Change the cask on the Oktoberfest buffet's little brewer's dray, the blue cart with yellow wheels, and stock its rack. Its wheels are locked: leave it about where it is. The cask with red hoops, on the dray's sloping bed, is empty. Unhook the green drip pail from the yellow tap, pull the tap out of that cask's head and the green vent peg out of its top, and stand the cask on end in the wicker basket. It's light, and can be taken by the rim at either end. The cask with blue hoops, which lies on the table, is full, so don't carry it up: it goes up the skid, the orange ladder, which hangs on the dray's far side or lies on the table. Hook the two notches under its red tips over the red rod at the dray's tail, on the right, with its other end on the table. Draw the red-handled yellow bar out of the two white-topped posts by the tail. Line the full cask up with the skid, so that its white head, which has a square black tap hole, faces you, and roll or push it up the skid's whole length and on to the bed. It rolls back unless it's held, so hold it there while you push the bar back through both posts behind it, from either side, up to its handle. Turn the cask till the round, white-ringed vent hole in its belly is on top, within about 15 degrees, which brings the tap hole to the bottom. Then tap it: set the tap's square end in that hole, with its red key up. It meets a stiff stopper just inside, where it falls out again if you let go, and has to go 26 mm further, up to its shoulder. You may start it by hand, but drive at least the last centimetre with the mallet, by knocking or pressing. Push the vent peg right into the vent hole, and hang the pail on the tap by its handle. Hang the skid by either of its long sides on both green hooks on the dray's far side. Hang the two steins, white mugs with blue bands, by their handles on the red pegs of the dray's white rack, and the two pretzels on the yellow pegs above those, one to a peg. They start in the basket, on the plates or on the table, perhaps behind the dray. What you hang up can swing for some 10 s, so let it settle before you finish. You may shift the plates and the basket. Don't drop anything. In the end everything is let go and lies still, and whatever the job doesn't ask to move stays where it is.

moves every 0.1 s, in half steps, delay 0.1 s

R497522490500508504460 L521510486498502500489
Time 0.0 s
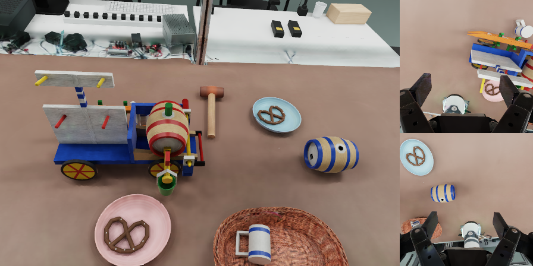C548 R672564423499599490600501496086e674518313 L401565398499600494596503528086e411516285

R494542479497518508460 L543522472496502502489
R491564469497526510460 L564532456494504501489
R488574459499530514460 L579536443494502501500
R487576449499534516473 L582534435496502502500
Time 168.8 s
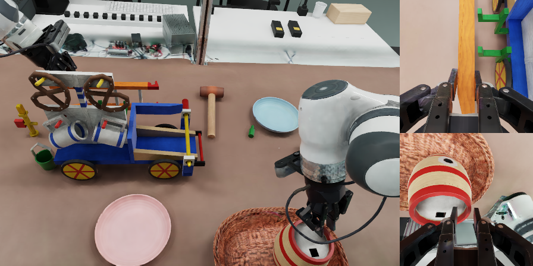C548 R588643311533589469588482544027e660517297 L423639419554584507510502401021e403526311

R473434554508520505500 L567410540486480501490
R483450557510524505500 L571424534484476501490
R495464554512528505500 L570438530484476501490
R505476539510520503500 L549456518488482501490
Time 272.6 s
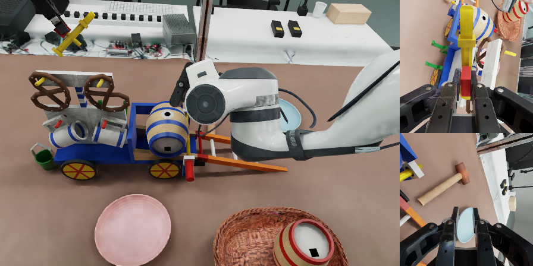C548 R527631407518561577535423553023e613545302 L429590406554578469530447421012e402526310

R499514530500514526500 L564462433488496521490
R499516534500516526500 L566466430490494523490
R499520536500518528500 L567470426490492525490
R498524540499520532500 L573472420489488529490
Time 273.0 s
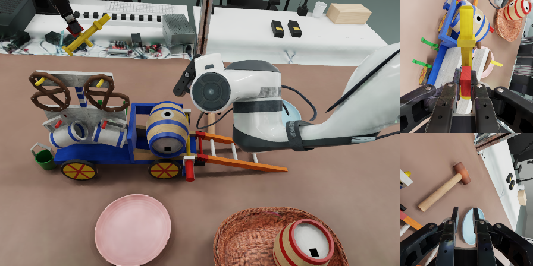C548 R529632411518564574548428551023e613545305 L439586400546582466540447425012e407523306

R495520534502514524500 L558478433492492521490
R495524538502516524500 L561482429494490524490
R492528539502518526500 L561486425494488526490
R492534543501522530500 L567490420491484529490
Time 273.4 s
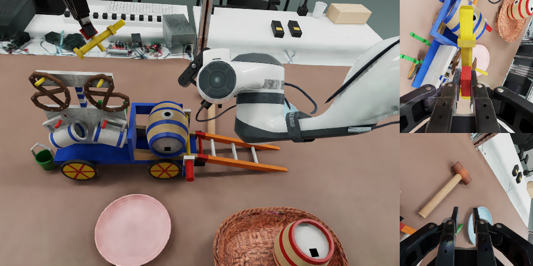C548 R531634416517568572560435547023e613545308 L449583394537586465550450430012e411521300

R489536551501522532500 L574494412493482530490
R489538557501524532500 L575500406495480532490
R485536559501524530500 L569504406497480530490
R483538559501524530500 L561512403497478530490
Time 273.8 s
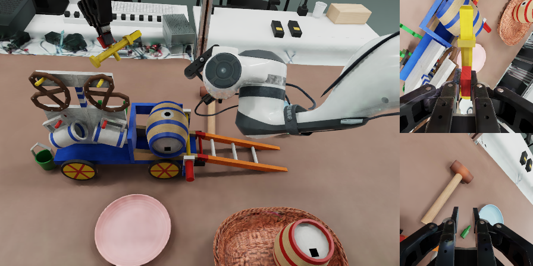C548 R534639423516572567575447540023e613547312 L462584384526590465566457438012e416518293

R477540558501524530500 L555520402499478530490
R475544558501524530500 L553526402499476530490
R473546558500524528500 L549532402500476528490
R473550558500526528500 L545538402502474526490
